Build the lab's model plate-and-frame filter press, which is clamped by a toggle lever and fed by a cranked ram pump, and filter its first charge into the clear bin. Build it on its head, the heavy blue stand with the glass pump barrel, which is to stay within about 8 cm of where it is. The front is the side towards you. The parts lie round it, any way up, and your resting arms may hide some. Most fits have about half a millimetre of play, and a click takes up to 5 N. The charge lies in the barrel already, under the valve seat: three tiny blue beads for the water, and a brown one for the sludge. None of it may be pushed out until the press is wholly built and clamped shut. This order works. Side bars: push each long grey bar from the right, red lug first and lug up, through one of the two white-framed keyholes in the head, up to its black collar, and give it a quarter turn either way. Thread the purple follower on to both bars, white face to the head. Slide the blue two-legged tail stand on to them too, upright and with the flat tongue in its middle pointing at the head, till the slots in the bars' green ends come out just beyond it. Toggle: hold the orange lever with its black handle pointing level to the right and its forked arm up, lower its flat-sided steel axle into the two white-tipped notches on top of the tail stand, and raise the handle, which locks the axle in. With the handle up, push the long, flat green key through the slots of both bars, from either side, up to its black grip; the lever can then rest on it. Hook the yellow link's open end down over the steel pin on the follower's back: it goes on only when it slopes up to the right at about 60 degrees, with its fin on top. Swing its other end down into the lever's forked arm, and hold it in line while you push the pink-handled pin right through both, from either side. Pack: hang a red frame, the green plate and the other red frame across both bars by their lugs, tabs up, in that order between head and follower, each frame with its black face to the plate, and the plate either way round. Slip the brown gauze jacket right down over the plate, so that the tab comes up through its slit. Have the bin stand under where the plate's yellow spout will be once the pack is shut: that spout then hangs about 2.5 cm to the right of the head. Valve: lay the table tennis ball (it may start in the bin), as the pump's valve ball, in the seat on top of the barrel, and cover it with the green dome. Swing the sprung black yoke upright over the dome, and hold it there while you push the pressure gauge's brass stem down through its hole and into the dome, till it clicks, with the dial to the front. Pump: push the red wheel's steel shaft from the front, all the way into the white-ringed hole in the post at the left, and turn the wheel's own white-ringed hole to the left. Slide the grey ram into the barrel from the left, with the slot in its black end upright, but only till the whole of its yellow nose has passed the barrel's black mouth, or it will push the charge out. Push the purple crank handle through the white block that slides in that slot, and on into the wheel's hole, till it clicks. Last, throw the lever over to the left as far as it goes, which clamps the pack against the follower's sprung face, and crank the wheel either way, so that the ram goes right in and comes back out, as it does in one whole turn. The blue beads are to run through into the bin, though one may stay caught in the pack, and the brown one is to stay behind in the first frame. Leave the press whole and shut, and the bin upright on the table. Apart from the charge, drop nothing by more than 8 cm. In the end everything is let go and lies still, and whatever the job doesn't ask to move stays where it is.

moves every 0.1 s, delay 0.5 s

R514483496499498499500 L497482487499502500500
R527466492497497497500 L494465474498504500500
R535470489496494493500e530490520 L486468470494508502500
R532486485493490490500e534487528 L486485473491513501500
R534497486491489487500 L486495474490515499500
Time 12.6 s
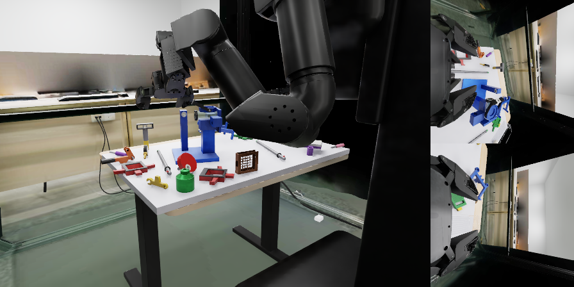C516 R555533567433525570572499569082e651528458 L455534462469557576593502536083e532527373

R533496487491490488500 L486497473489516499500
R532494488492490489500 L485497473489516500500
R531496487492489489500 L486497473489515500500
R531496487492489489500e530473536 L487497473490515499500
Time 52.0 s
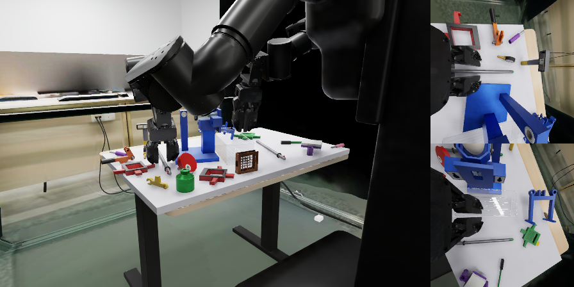C516 R522559500490597524597504525010e592473531 L452580471488587547594496533028e488509372

L503503498499500499489
L503503498499501499489
L503503498
L503503498
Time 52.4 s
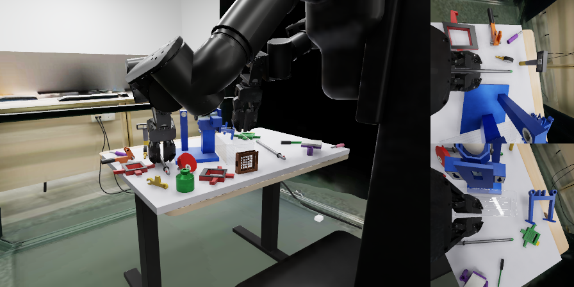C516 R522559500490597524597504525010e592473531 L451580473487586549594496533012e488509372

L503503498
L503503498
L503503498
L503503498
L502503499
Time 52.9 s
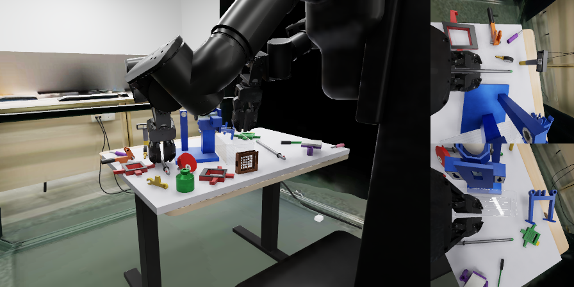C516 R522559500490597524597504525010e592472532 L451580473487587549595496532012e487509372

L502502498
L502502498
L502503498
L502503498
L502502498
L502502498
R503492504501492501518 L502503498
R506484508502484502518 L502503498
R507480512503481503514 L502502498
R507480511503480503506e521464512 L502502498
R508480510503480502500e521463510 L502503498
R508479512504480502500 L502503498
R508480512503481503500 L502502498
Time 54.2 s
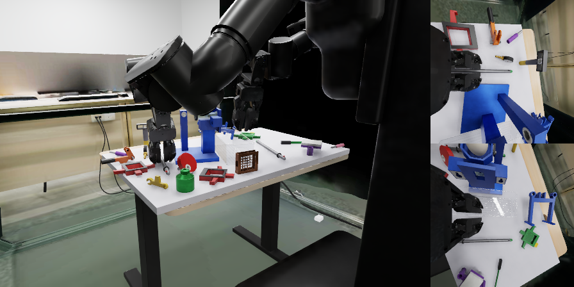C516 R522557501488596524595504532018e595470533 L451580473488587549595496532012e487509372

R508480511503481503500 L502502498
R508480511503481502500 L502503498
R508480511503480502500 L502503498e496495497
R508480512504481503500 L502502498e496495497
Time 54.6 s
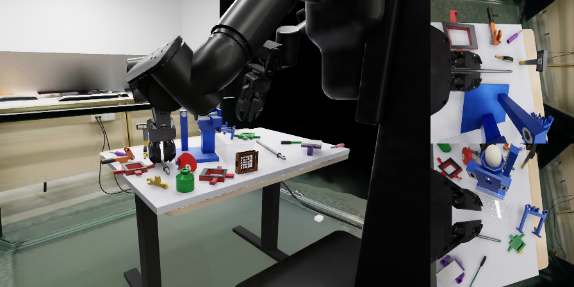C516 R525549505478595522582506557027e604458538 L451580473488587549595496532012e487509372

R508480512504481503500 L503503498
R508481510503481502500 L501488498
R507481511503482502500 L499473498500502500490
R504487509502489501500 L495472502
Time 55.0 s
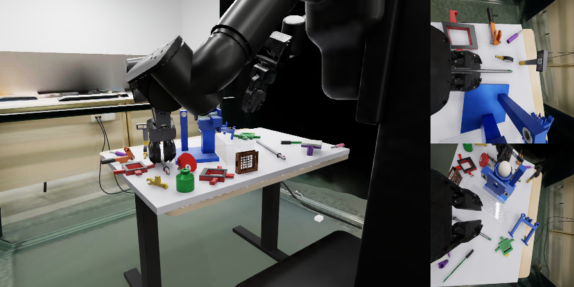C516 R528542509468593518562506578028e615448540 L451580473488587549595495532012e487509372

R504490508502492501500 L487467506503503502490
R504489507502489502500 L487463504503505502490e481475494
R505487508502488502500 L483456504504507503490e478468492
R503491506501493501500 L486469504503504502490
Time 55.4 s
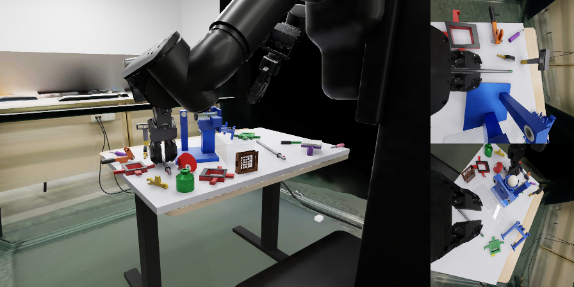C516 R532534512460591512538504592028e625441540 L453578471490588547595494531012e486507372

R502490506501493501500 L491471506503505502490
R503488507502489502500 L495465508503508502490
R503485509502488502500 L492456508504509503490
R502490506501493501500 L493469507504505503490e489476496
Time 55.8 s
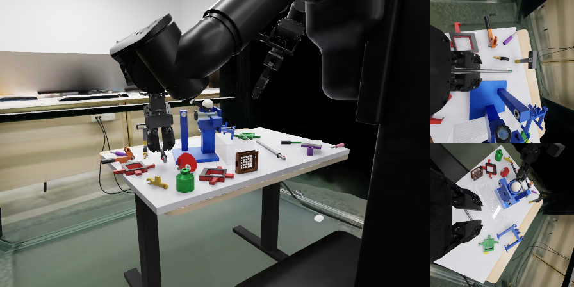C516 R534530515457590507522503597028e631438539 L451567471493587549597494525012e481501370

R501490506502493501500 L497471509504506502490e490477497
R503488506502489502500 L504467510503510502490
R504485508502488502500 L505459513504512503490
R503490506501493501500 L501470511504507503490
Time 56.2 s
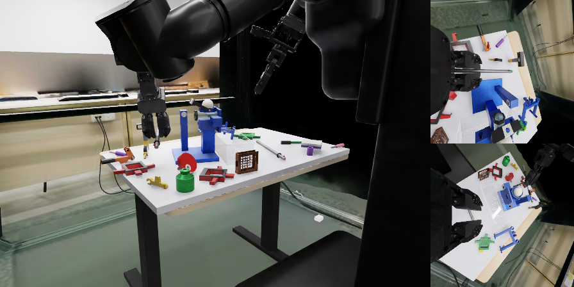C516 R536526517455589503508501600028e635436538 L449556472497586552599494516012e476492369

R502490506501493501500 L507475512504507502490
R503489507502489502500 L516472514504511502490
R504486509502488502500 L519465518505513503490
R503491504501493501500 L510476513503508502490
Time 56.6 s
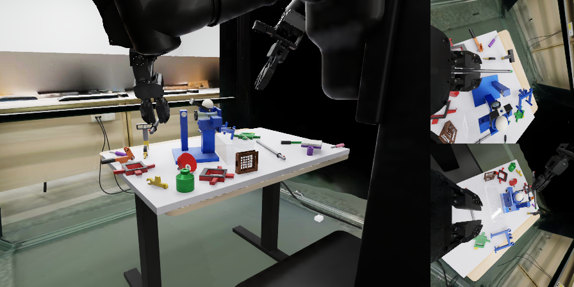C516 R537522519453588498494499600028e638435537 L449544475502584555600495504012e472483368

R503490504501493501500 L513480514503507502490
R504489504502489502500 L520478517504510502490
R505486507502488502500 L527474520505512502490
R503491503501492501500 L516481515504508502490
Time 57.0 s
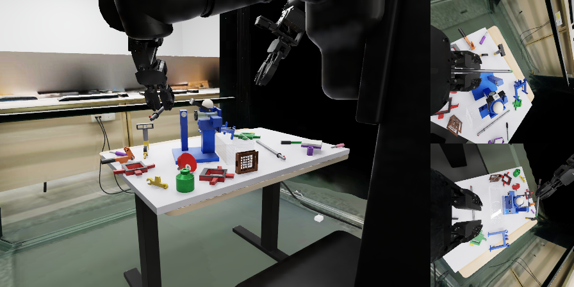C516 R539518522452588493481497598028e642434536 L454535479508582557600496491012e469478368

R502490504501492501500 L517481514504508502490
R504489504501489502500 L522479516504510502490
R505487507502488502500 L529474520505512502490
R504492504501493501500 L517481514504508502490
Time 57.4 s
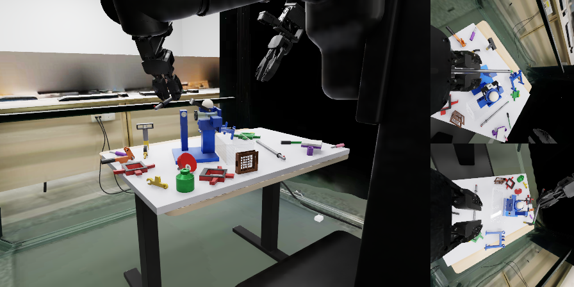C516 R540514524452587488467495594028e646434535 L461527484514580558598498478012e468477371

R503492503501493501500 L518482514504508502490
R505490505501490501500 L523481517504510502490
R505488507501488502500 L531478520505512502490
R503492506501493501500 L519484514503507501490
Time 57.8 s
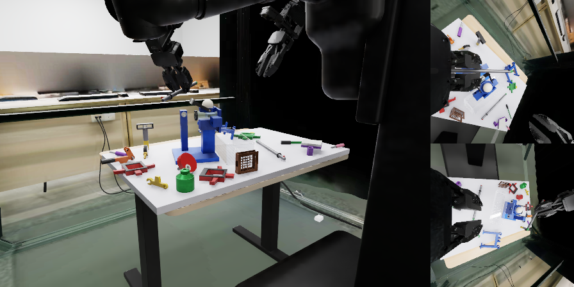C516 R542510526452586483454492588028e650434534 L470521489521578559594501466012e466477376

R506492504498499498500 L520487514503507501490
R510488502496501496500 L526488517504508502490
R511485505496502496500 L534487519504510502490
R507490504497501498500 L522490512503507501490
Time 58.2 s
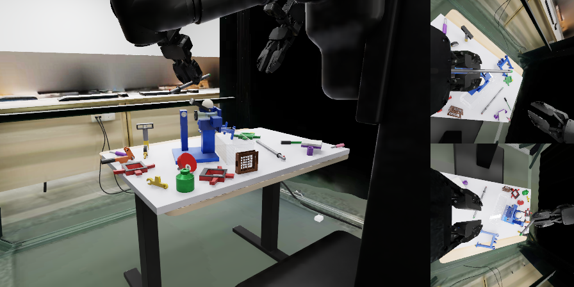C516 R543506527454586478442489581028e653435533 L478515495527576559589503454012e465479382

R507490504497501498500 L522492513503506501490
R509488503496502496500 L527494516503507501490
R511485504496502495500 L536493519504509501490
R507490503497501497500 L522494512503506501490
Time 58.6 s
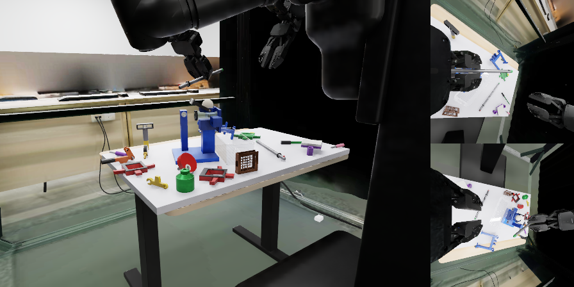C516 R547501528458586473439495579028e654434533 L490512501534575557583506444012e464481390

R502496503 L523496512503505501490
L528497516503506502490
L536498518503508501490e503502526
L522497512503505501490e501498515
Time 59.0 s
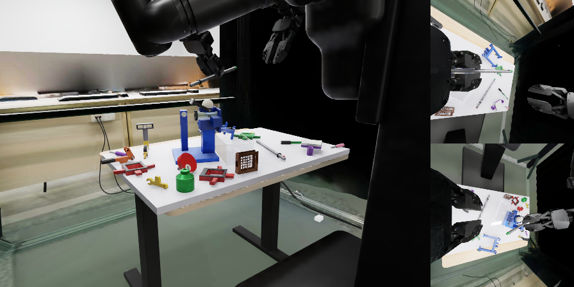C516 R550498529461587469440502580028e655433532 L498511506538574556578507438012e464483397

L521499511503504501490
L527501515503505501490
L534502516503506501490
L522500512502504501490
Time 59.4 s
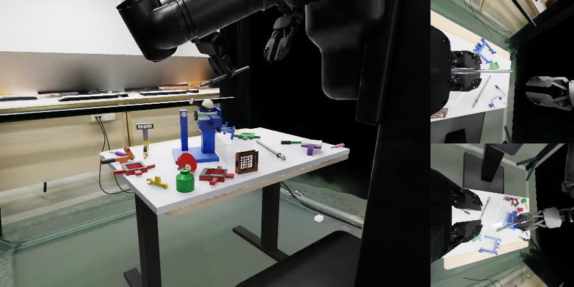C516 R551496529462587468441504580028e655432532 L509511511542573554572510432012e465485405

L518499509502503500490
L516499510502503500490
L517500509502503500490
L513499508502502501490
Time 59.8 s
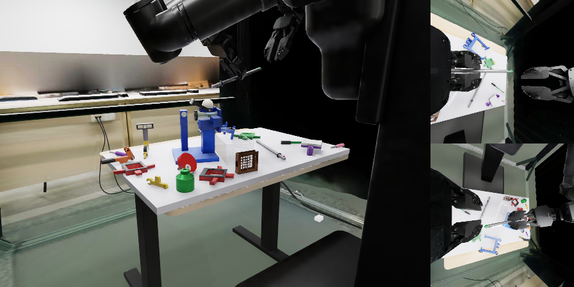C516 R551496529462587468441504580028e655432532 L519513516545572553567512427012e466486412

L511497507503502501490e500495507
L508497506e499494505
L506497505
L505496505
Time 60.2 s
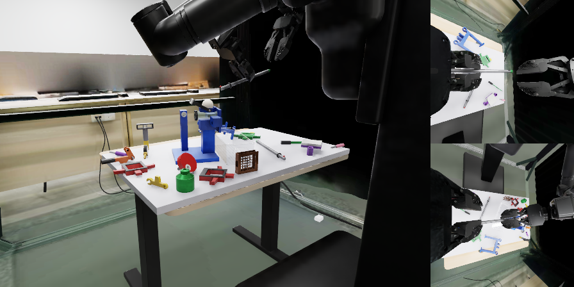C516 R551496529462587468441504580028e655432532 L527514519547572551564512424012e468488418

L507496505501501500490
L506497505
L505497505502502500490
L503496504e498495501
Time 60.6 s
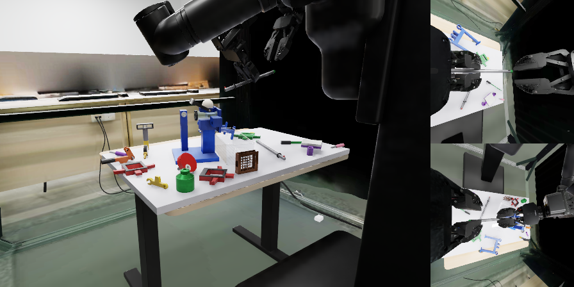C516 R551496529462587468441504580028e655432532 L531515521547572551562514423012e469487421

L501495503
L499495502
L500495502
L500495502
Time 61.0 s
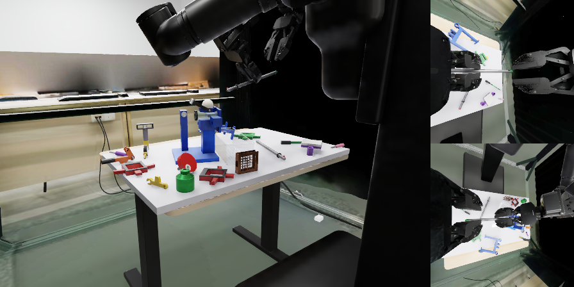C516 R551496529462587468441504580028e655432532 L533516522548572551562514422012e469487423

L500495502
L500495502
L500495502
L500495502
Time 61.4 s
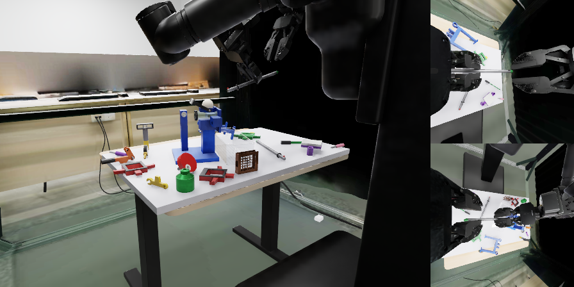C516 R551496529462587468441504580028e655432532 L534516522549571550561514422012e469487423

L500496502
L500497502
L500498501
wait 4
R491512498503500503500
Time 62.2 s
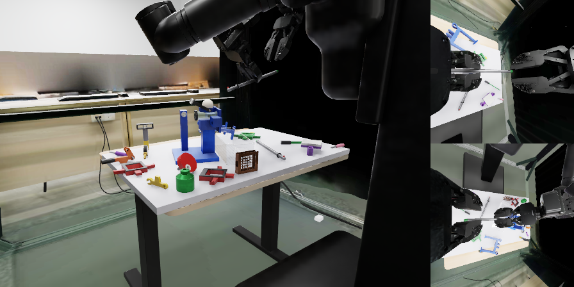C516 R551496529462587468441504580028e654432532 L534515522549571551561515422012e469486423

R482524496505499505500
R483526492504498504500
R485524492504498504500
R486521494504498504500
R488520493503498503500
R490516495503499502500
R493513495
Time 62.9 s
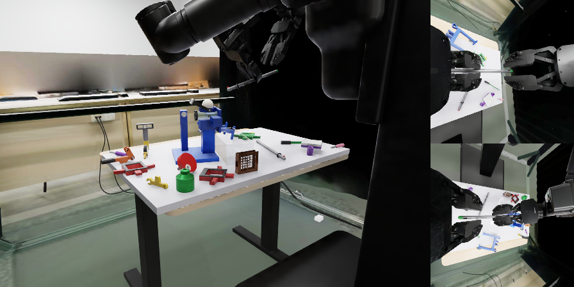C516 R547501529458586472441497581028e653433533 L534515522549571551561515422012e469486423

R494510496
R495509497
R496507497
R496506498
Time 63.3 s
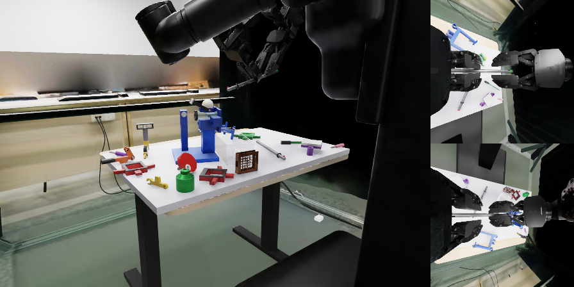C516 R541509527454586476440490579028e651435534 L534515522549571551561515422012e469486423

R495506498
R495506498
R497505499
R499502500500500501472
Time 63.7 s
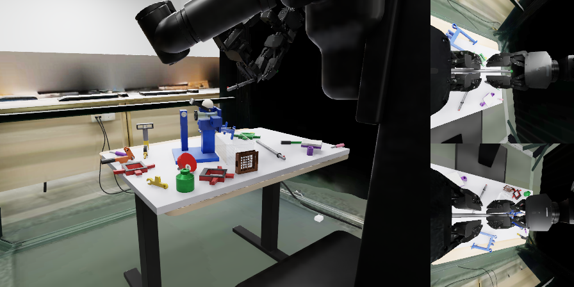C516 R539514526454586476439489579028e648436535 L534515522549571551561515422012e469486423

R499500500500500501472
R499499500500500501480
R499500500500500501489
R499500500500500501489
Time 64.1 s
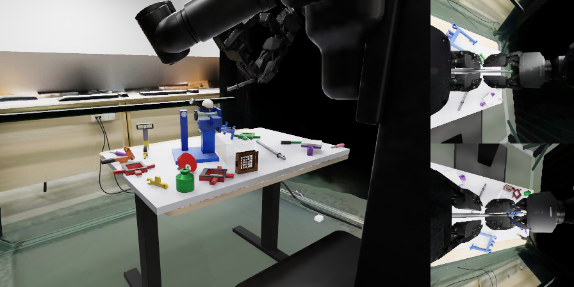C516 R538516525454586476439489579028e646436536 L534515522549571551561515422012e469486423

R499500500500500500489
hold
hold
hold
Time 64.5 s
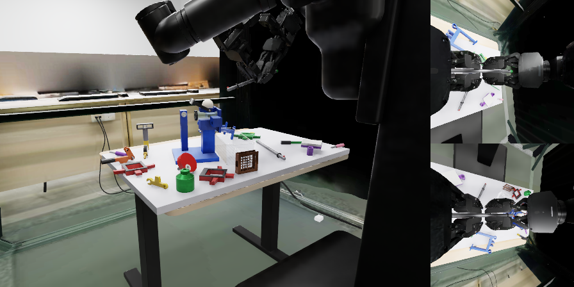C516 R538516525454586476439489579012e646437536 L534515522548571551561515422012e469486423

hold
L500500500500500500514
L500500500500500500513
L500500500500500500510
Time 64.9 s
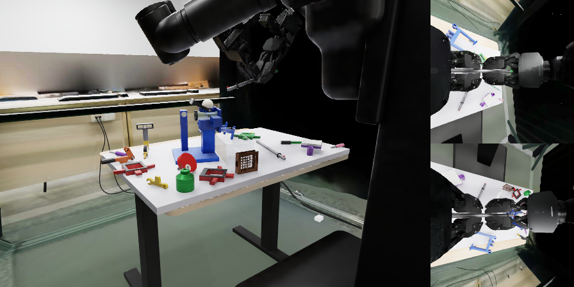C516 R538516525454585476439489579012e646437536 L533515522548571551561515422012e469486423

L500500500500500500505
hold
hold
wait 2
L494490493
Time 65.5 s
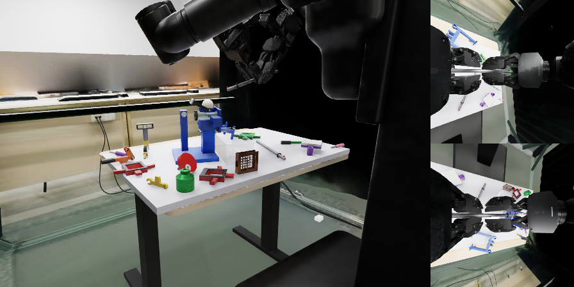C516 R538516525454585476439489579012e646437536 L533515523548571551561515422023e468486422

L487480486
L481475484
L480475484
R505506490503502503490 L473485489500498502500
R509512480505504505490 L464495494501497504500
R514516470505503504490 L460501497501497505500
R510511479503501503490 L472503497500498503500
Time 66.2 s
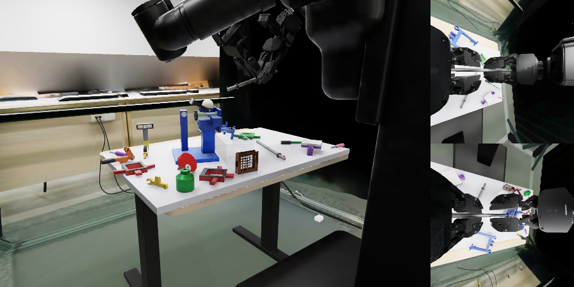C516 R538516525454585476439489579012e647437536 L531510519549571551560515422023e467484420

R506515485503502504490 L473505498500499504500
R501521490505505506490 L469508499501499505500
R503528485505504506490 L460509499501497506500
R503520488503502504490 L473507498500498503500
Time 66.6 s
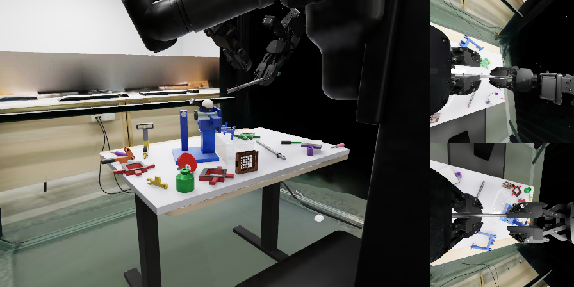C516 R539519521448584483444482581012e650439536 L520505515546571553562518423023e463479412

R502519490502503504490 L474510499499498504500
R499520493504505506490 L470513500500498505500
R501526490504505506490 L463515500500498506500
R501518491502503504490 L474512500500498504500
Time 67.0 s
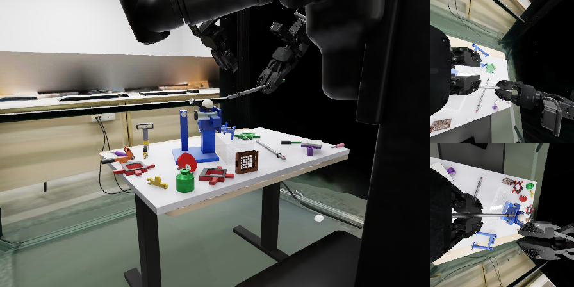C516 R541526517441581492450472582012e653443535 L508506514540573555562523425023e462476405

R499518494501503504490 L476515500499498505500
R494519501503505507490 L472518500500499506500
R496525500503506507490 L465522500499498507500
R499519499502504504490 L476517499499498505500
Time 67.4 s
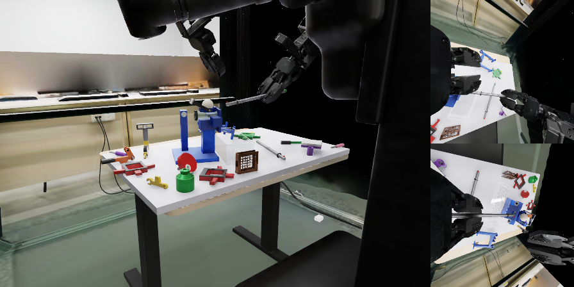C516 R540533515434576501458462583012e653448536 L496509514534575557562528426023e461474400

R495519505501504503490 L478517497499499504500
R489520515502505505490 L472519496499500506500
R488524519502505505490 L465523494498499507500e502506492
R493519512501504503490 L478517495499499505500e502507495
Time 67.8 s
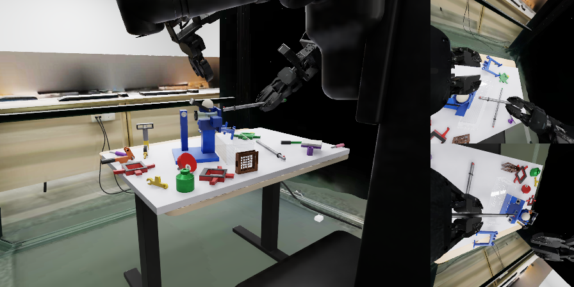C516 R539540514428569509468455583012e651454538 L485514515526577558560534428023e461473396

R498509504 L478517495499499504500
R500502500 L473519494499500506500
L467524491498499508500
L479519492498499505500
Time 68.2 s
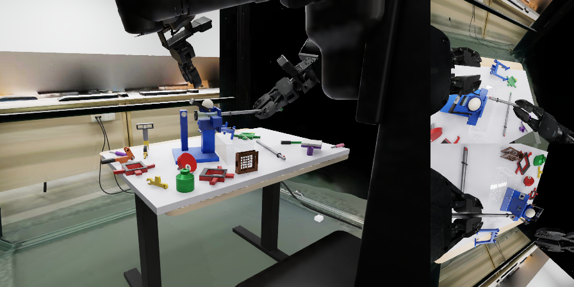C516 R535547518424563516476450583012e647460539 L474520515519579558558539428023e461474394

L481521493498500505500
L479527493498501507500
L476533490497500507500
L484525492497500505500
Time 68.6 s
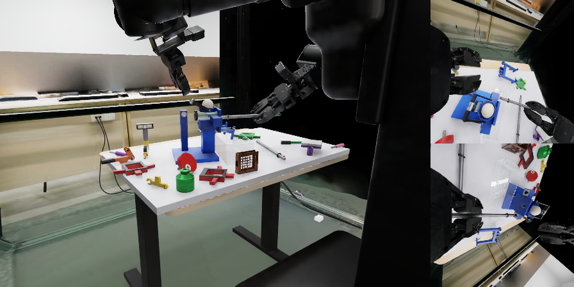C516 R534551520424562518479449584012e645463539 L464526513512581558554543428023e462475392

L490522494497500504500
L495521496498501504500
L497522496498501503500
L498519496498500503500
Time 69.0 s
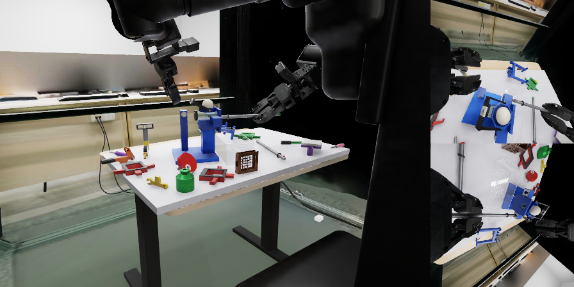C516 R534551520423562518479449584012e645463539 L456534511505582556550547427023e462476390

L498515497498500502500
L499513497498500501500
L498511498498500501500
L499510498
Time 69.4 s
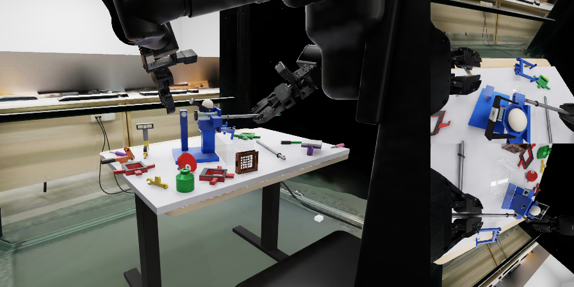C516 R534551520423562518479449584012e645463539 L452542509500584554546548425023e463478390

L499509498499500501500
L499509498499500502500
L499509498
L500507498
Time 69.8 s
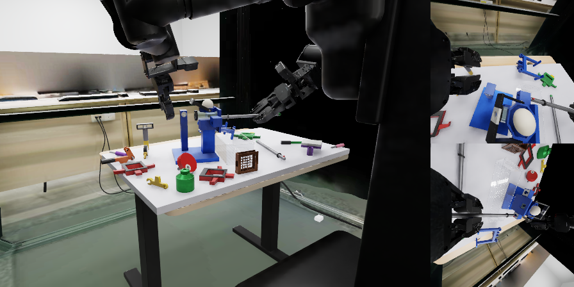C516 R534551520423562518479449584012e645463539 L451546508498585553545548424023e463479391

L499505498e502506499
L499503498e502505499
L500503499
hold
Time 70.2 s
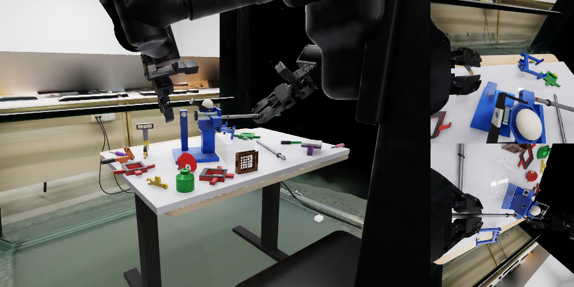C516 R534551520423562518479449584012e645463539 L451549508497585552544548424023e463480391

hold
hold
L499501499
hold
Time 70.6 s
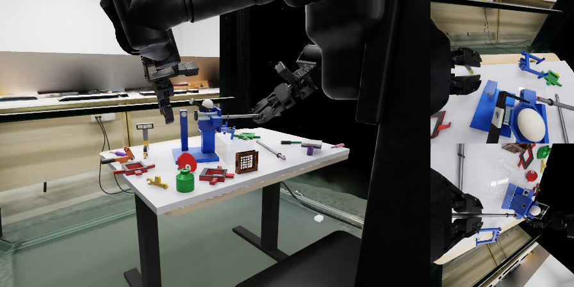C516 R534551520423562518479449584012e645463539 L451550508496586552543548424023e464481391

hold
R496500499
R492499498500499501490
R492498499
R494498501
R496500499
R497501498
R499500497
R499498496
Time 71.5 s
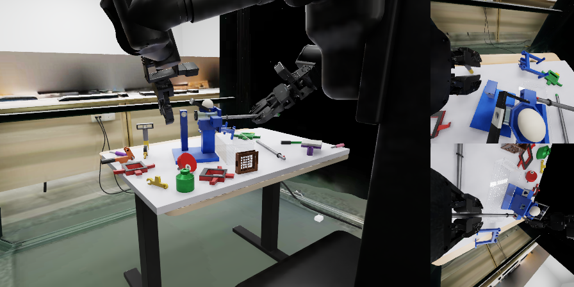C516 R532551520423561518479449584012e644463539 L451550508496586551544548424023e464481391

R498495497
R498494497
R497494501
R496496503
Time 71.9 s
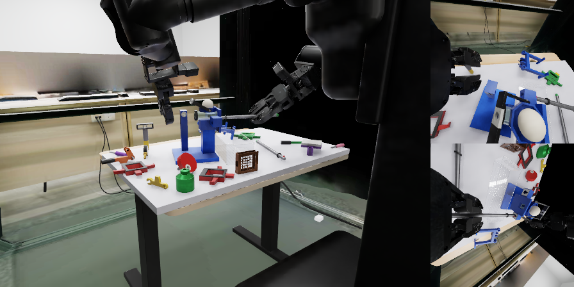C516 R532552520423561518479449584012e643463540 L451550508496586551544548424023e464481391

R496498503
R496500503
R495499500
R495497497
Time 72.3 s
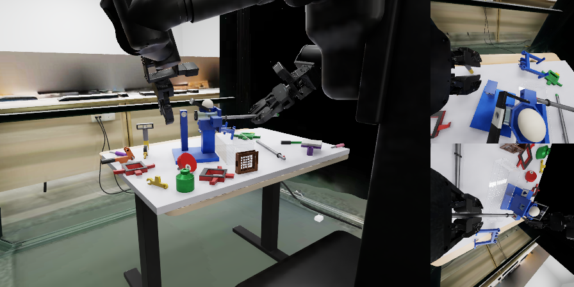C516 R532551519423562518479450584012e643463540 L451550508496586551544548424023e464481391

R494495496
R494495497
R494495497
R494494497
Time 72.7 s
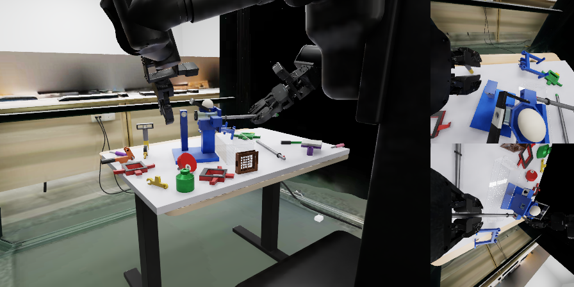C516 R532552520424562518479450584012e643463540 L451550508496586551544548424023e464481391

R494494497
R494494497
R494494497
R494494496
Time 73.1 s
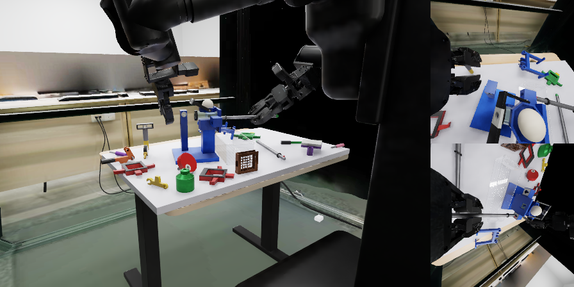C516 R532552520424562518479450584012e642463540 L451550508496586551544548424023e464481391

R494494496
R494494497
R494494497
R494494496
R494494496
R494494497
R494494497
R497494497
R500494498
R502495498
R503497499
R504499500
R504500501
R503500500
hold
R499498499
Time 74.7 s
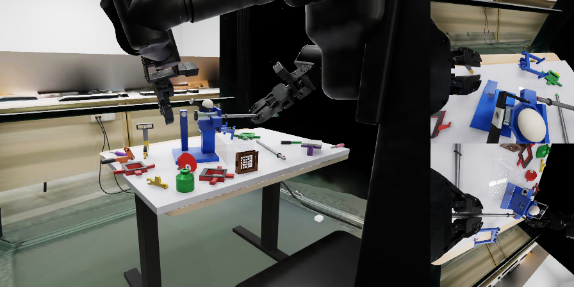C516 R532551520423561518479449584012e643463540 L451550508496586551544548424023e464481391

hold
hold
hold
hold
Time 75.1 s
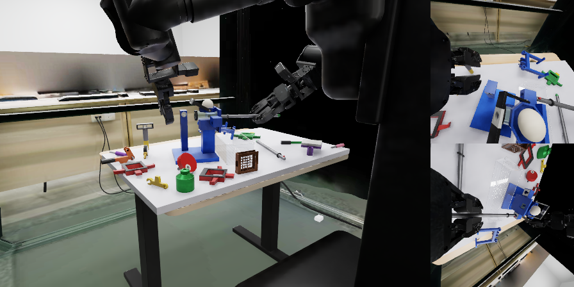C516 R533551520423561518479449584012e644463539 L451550508496586551544548424023e464481391

hold
hold
hold
R498500499505501500490
R497499499510502500490
R497500497506500499490
R499501497
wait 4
